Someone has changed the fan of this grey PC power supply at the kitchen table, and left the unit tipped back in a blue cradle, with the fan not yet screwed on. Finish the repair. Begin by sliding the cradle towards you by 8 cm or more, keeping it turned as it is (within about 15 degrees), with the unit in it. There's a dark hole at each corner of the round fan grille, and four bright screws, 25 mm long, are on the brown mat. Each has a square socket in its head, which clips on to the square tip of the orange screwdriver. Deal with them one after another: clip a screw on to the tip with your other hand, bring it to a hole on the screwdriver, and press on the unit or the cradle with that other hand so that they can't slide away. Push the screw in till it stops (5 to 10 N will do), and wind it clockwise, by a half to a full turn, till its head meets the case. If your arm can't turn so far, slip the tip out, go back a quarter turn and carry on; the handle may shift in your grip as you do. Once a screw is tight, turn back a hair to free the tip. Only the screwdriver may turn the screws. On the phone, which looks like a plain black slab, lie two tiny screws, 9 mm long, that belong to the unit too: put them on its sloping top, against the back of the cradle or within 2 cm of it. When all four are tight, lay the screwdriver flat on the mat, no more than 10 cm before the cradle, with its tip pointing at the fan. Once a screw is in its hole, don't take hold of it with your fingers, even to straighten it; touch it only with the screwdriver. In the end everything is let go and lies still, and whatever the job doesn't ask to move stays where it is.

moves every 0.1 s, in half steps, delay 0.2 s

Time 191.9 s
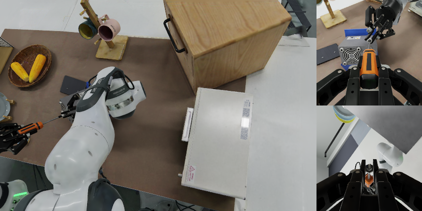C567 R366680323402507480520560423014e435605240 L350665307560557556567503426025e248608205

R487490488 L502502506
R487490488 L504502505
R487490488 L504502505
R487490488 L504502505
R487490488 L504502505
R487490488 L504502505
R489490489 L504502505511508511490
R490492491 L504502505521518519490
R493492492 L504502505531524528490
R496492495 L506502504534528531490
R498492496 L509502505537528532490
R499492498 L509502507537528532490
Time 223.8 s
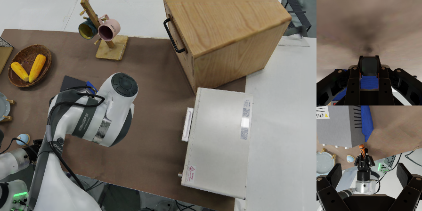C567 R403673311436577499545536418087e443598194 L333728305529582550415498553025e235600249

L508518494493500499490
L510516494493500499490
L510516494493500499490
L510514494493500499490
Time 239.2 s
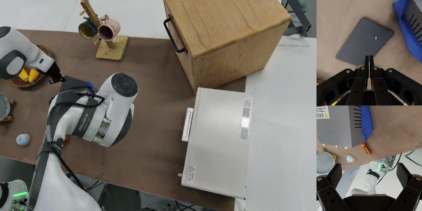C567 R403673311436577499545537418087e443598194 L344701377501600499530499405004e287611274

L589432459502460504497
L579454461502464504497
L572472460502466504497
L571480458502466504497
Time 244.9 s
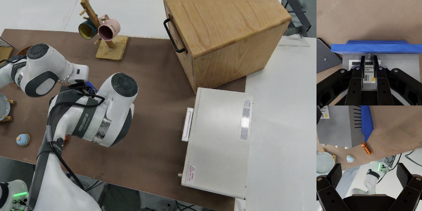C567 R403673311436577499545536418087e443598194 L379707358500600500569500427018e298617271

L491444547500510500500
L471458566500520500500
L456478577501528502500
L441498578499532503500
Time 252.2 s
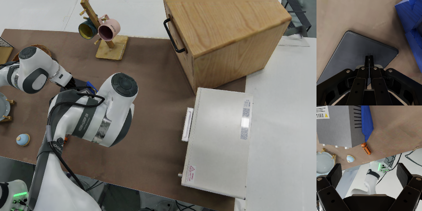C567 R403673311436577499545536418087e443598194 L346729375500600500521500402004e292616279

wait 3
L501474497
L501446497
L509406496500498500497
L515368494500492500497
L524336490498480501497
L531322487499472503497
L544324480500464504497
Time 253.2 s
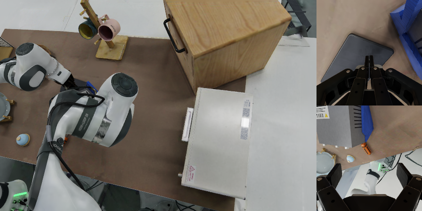C567 R403673311436577499545536418087e443598194 L350719375501600500524500403004e291615277

L553334476502460504497
L557372466502460506497
L559406459500464506497
L557430455500466506497
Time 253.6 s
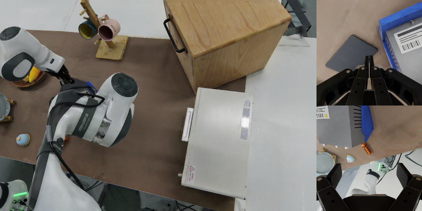C567 R403673311436577499545536418087e443598194 L360696371503600500540499408004e290612274

L535450470500474506497
L535468470500476506497
L538480465502476506497
L549488456502474506497
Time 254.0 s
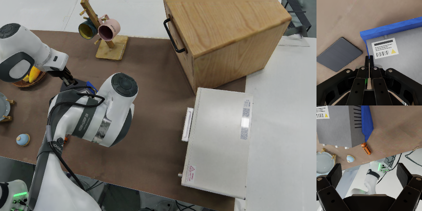C567 R403673311436577499545536418087e443598194 L370690363503600499552498415004e292613271

L539486464502480506497
L544492465502478506497
L546500464503476503497
L546504466503476503497
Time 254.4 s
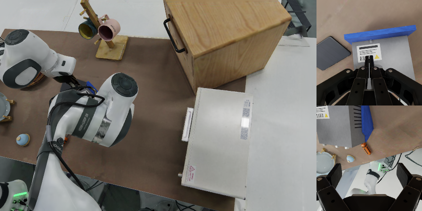C567 R403673311436577499545536418087e443598194 L378692356501600499561498420004e294613270

L538520478503482503497
L527530493504488500497
L516536507504492500497e505508511
L507522512504496498497
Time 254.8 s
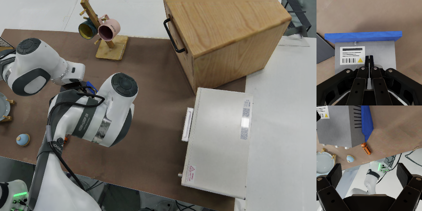C567 R403673311436577499545536418087e443598194 L384697350499600498567499426004e297615269

L501516513
L496508517506496498497
L495504515506496498497
L496504512506498498497
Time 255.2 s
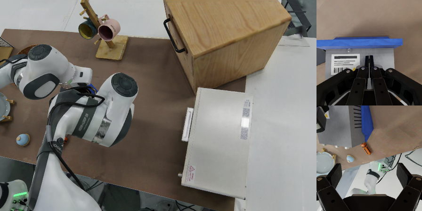C567 R403673311436577499545536418087e443598194 L386704350499600498568499426004e299617270

L496500510
L496500510
L496500510
L496500510
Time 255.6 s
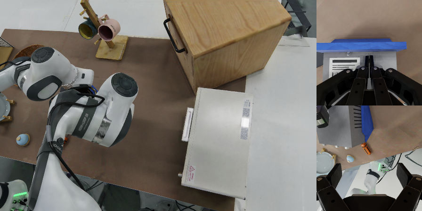C567 R403673311436577499545536418087e443598194 L386707350500600498568499427004e299617270

L496498510
L496492512
L496490510
L493488509
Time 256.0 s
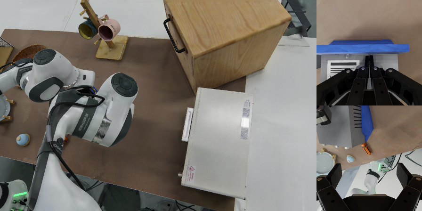C567 R403673311436577499545536418087e443598194 L386708350500600499568499427004e300617270

L493488509
L493488509
L495488509
L495488504
L497488499
L498488496
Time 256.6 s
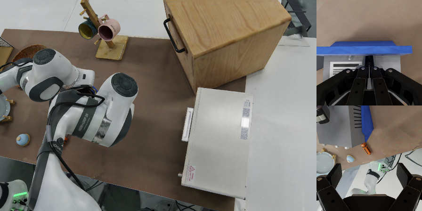C567 R403673311436577499545536418087e443598194 L385709352500600500568500427004e299617271

L498490496
L497496497
L497500497
L497502499
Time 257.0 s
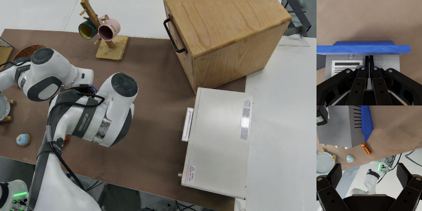C567 R403673311436577499545536418087e443598194 L385707352501600501568500427004e299617271

hold
hold
hold
hold
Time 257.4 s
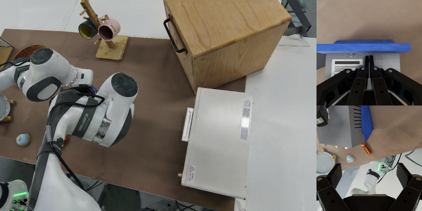C567 R403673311436577499545536418087e443598194 L385707351500600500568500427004e298616270

L500504500
L500506500
L500506500500500500514
L503506501500500500514
L503504501500500500514
L503502503
L503502503
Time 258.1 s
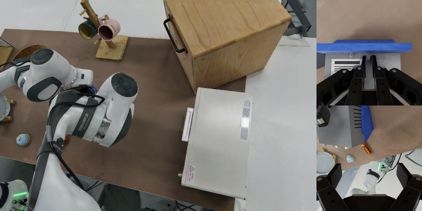C567 R403673311436577499545536418087e443598194 L385707351500600500568500427018e298616270

L503502503
L503502503
L503502503
L503502503
L503502503
L503502503
L503502503
L503502501
L503478501
L503450501
L489416515500500500540
L469390524499498503540
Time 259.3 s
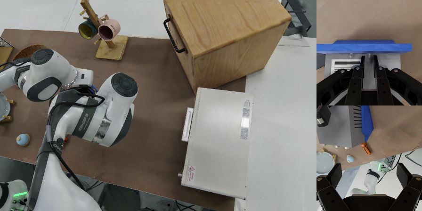C567 R403673311436577499545536418087e443598194 L386706352501600501568500427018e298616271

L445400540497498503540
L428420551497500503540
L421446556496502506540
L421464556496504506534
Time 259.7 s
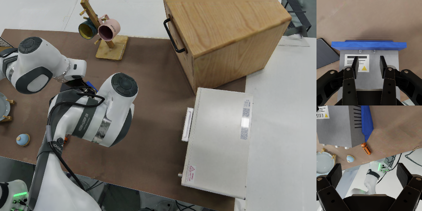C567 R403673311436577499545536418087e443598194 L382693358502600502570500429054e296615272

L427472549496506506521
L439476542495508504509
L448478532495508504500
L465482519495506504500
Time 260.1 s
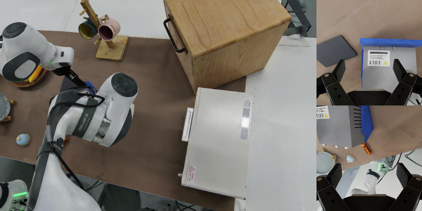C567 R403673311436577499545536418087e443598194 L372689368502600502571500429087e293615274

L471484514495506504500
L476488510495506504500
L476488510495506504500
L476490510494506502500
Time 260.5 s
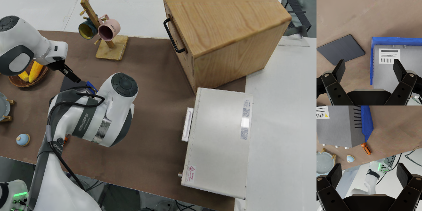C567 R403673311436577499545536418087e443598194 L368687372501600502571501429087e292615276

L476490510494506502500
L478490509494506502500
L480490508494506502500
L483492507494506502500
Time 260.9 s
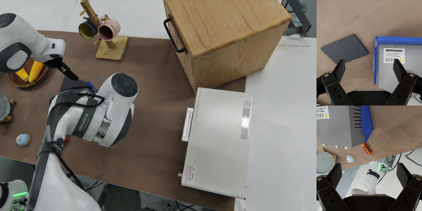C567 R403673311436577499545536418087e443598194 L365686374501600502571501429087e292615276

L487494501494506502500
L490494497494506502500
L493496494494506502500
L493494494494506502500
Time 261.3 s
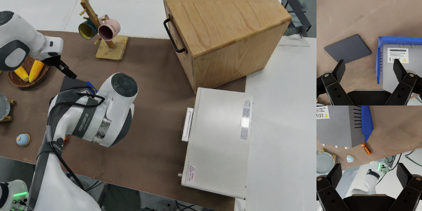C567 R403673311436577499545536418087e443598194 L364686376501600503571501429087e291615277

L493494494494506502500
L493494494494506502500
L496496495494506502500
L498498496
hold
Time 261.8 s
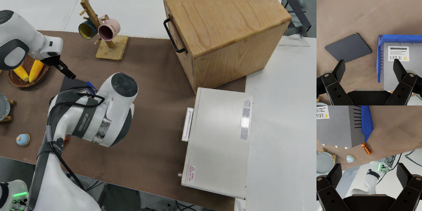C567 R403673311436577499545536418087e443598194 L363685375500600501569501428087e292615277

hold
hold
hold
hold
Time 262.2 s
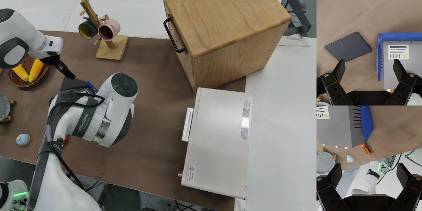C567 R403673311436577499545536418087e443598194 L363685375500600500568500427087e292616278

hold
hold
hold
hold
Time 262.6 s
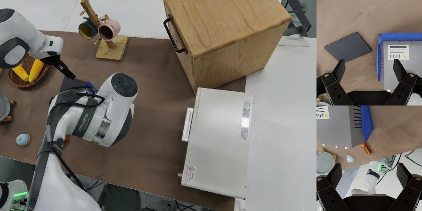C567 R403673311436577499545536418087e443598194 L363685375500600500568500427087e292616278

hold
hold
hold
hold
